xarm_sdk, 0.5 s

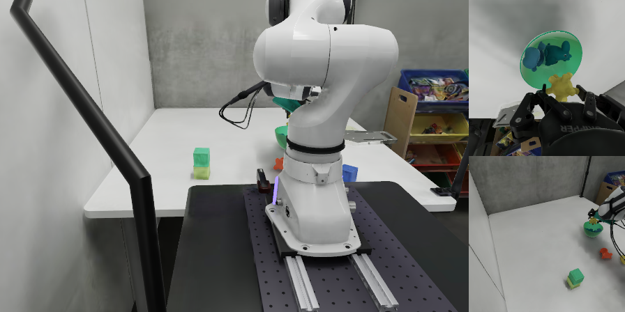R 791 -157 117, 46 -8 -88, 69 66 30, 76. Camera -608 197 555, 92 -5 -40, -5 -100 0
arm.set_servo_cartesian([790.9, -156.9, 117.4, 161.3, 21.2, 126.8])
arm.set_gripper_position(736)

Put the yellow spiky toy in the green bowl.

arm.set_servo_cartesian([790.8, -155.8, 83.1, 167.2, 21.1, 126.7])
arm.set_gripper_position(356)
